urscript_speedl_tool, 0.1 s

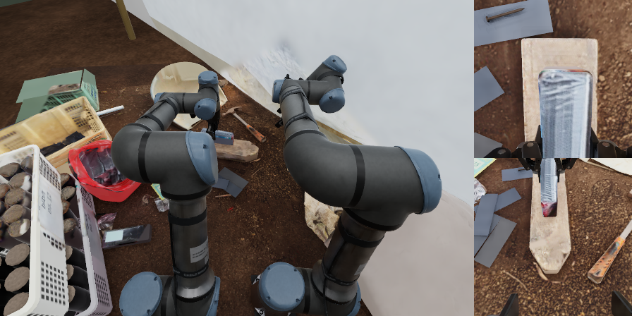R 171 670 735, -49 86 11, 21 0 98, 88. L -112 809 776, 0 100 0, 21 0 98, 41. Camera 919, 0 79 62, 100 0 0

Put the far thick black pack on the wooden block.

speedl(in_tool([0.000, 0.000, 0.000, 0.00, 0.00, 0.00]), a=5) # right
rq_move(0) # right
speedl(in_tool([-0.005, -0.002, 0.056, 0.00, 0.00, 0.00]), a=5) # left
rq_move(252) # left
